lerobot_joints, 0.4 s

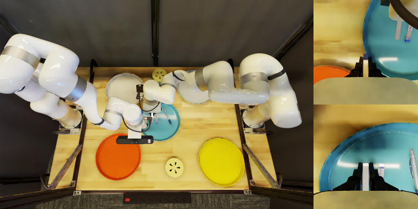R joints -6 41 -86 8 45 80, 37 61 19, -9 0 -100, 0 -100 0, 10. L joints -8 5 -38 4 33 77, -63 137 61, 3 0 -100, 0 -100 0, 9. Camera -306 39 1015, 37 -1 -93, 0 -100 0
{"right_j1.pos": -5.6, "right_j2.pos": 40.9, "right_j3.pos": -86.0, "right_j4.pos": 7.8, "right_j5.pos": 45.0, "right_j6.pos": 79.7, "right_grip.pos": 11, "left_j1.pos": -8.5, "left_j2.pos": 4.8, "left_j3.pos": -38.2, "left_j4.pos": 4.4, "left_j5.pos": 33.1, "left_j6.pos": 77.0, "left_grip.pos": 10}

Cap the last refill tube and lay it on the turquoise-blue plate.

{"right_j1.pos": -5.7, "right_j2.pos": 40.4, "right_j3.pos": -86.0, "right_j4.pos": 7.7, "right_j5.pos": 45.4, "right_j6.pos": 79.7, "right_grip.pos": 5, "left_j1.pos": -8.0, "left_j2.pos": 6.7, "left_j3.pos": -40.0, "left_j4.pos": 4.4, "left_j5.pos": 33.1, "left_j6.pos": 77.5, "left_grip.pos": 4}
